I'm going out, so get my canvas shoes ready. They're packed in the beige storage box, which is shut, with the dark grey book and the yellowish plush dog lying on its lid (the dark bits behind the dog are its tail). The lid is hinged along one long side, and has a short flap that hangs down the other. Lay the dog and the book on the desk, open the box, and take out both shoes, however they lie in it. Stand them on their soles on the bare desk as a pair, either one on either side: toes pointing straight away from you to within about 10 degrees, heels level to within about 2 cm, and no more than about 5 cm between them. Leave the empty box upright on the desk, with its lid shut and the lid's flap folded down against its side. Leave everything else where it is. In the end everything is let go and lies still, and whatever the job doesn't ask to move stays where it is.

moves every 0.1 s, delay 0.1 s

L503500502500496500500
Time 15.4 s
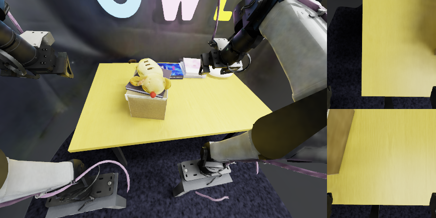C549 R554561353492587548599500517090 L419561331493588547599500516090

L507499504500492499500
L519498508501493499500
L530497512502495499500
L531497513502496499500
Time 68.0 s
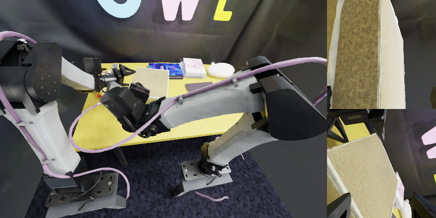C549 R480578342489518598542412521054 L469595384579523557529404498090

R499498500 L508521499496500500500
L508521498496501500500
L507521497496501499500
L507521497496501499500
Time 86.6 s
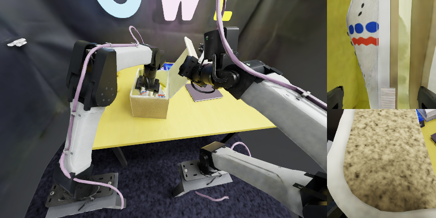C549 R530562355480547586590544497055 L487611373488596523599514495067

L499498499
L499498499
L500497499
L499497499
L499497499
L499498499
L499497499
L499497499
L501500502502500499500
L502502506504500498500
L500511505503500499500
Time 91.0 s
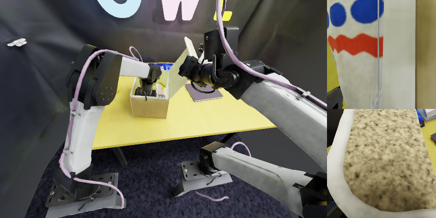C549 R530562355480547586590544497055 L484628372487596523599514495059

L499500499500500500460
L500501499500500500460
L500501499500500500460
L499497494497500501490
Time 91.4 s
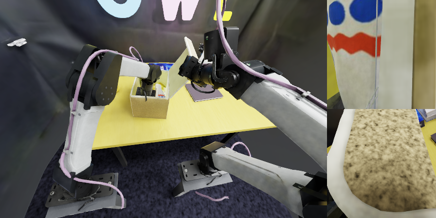C549 R530562355480547586590544497055 L484628372487596523599514496051

L497493489495500502490
L499480491496500502490
L501467494497500502490
L504452500501500501490
L509441508507500499490
L509432510512500499490
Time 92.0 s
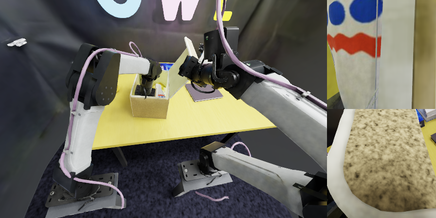C549 R530562355480547586590544497055 L483623370485597519598517495051

L507425508515500499490
L507416506519500499490
L507424506518500498490
L508417508521499497490
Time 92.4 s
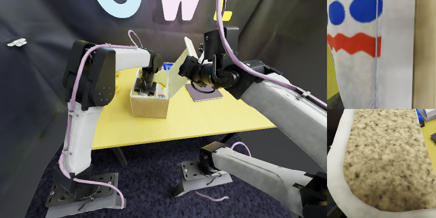C549 R530562355480547586590544497055 L484612372484596524598518495051

L508412511524500496490
L506426510521500496490
L507416512525501495490
L506427512522500495490
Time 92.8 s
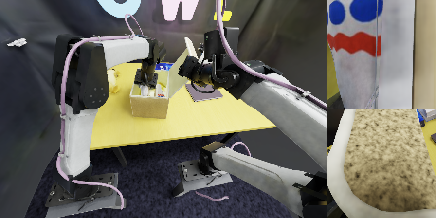C549 R530562355479547586590544497055 L485600373485593533598518495051

L500422511524503495490
L494417510526505494490
L494428507523505495490
L493436506522505495490
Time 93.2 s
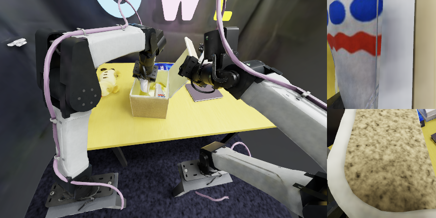C549 R530562355479547586590544497055 L485588373489589544598516493051

L490447508520505496490
L492459509516503496490
L496461509515502496490
L502461510515501495490
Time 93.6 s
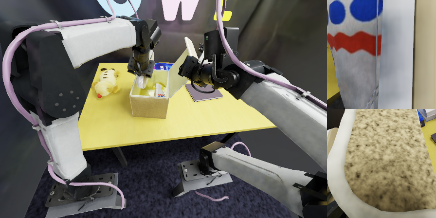C549 R530562355479547586590544497055 L482582373491586551598517489051

L504461508514501494490
L504461507514500494490
L503460507513500494490
L503460506513500494490
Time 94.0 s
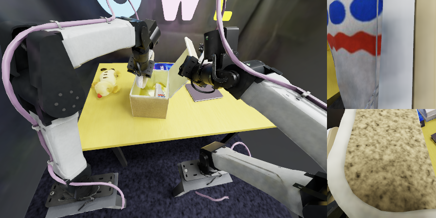C549 R530562355479547586590544497055 L482582374491585551598517488051

L503460506513499494490
L503460506513499494490
L503460506513499494490
L503460506513499494490
L503460506513499494490
L503460506513500494490
L503460506513499494490
L503460506513499494490
L503460506513499494490
L503460506513499494490
L503460506513499494490
L503462506513499494490
L503466507512499495490
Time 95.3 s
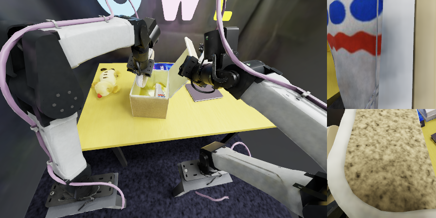C549 R530562355479547586590544497055 L481581373492585553598517488051

L503469507511500495490
L503470506510499495490
L503470506510499495490
L503471505510499495490
L503471506510499495490
L499467509512505499490
L496464512515511502490
